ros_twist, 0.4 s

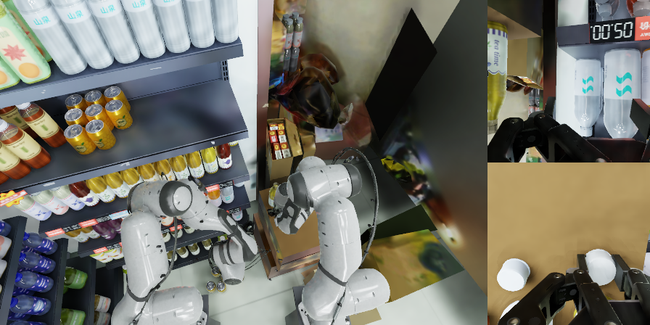R 451 -188 -621, 7 1 -100, -12 99 0, 33. L 417 21 -504, 93 -13 -35, 14 99 0, 82. Camera -86 8 740, 55 -2 -84, -8 -100 -3

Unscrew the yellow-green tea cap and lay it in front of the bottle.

right_twist: {linear: {x: 0.000, y: 0.000, z: 0.001}, angular: {x: 0.00, y: 0.00, z: -0.01}}
right_gripper: {position: 0.054}
left_twist: {linear: {x: 0.000, y: -0.001, z: 0.000}, angular: {x: 0.00, y: 0.00, z: 0.00}}
left_gripper: {position: 0.083}
